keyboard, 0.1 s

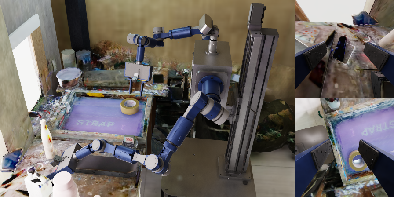R -69 1039 1577, -12 94 -32, -93 0 36, 59. L -462 1152 1073, -79 61 7, 8 0 100, 84. Camera 1367, 0 56 83, 100 0 0

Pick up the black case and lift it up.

L> a1 f2
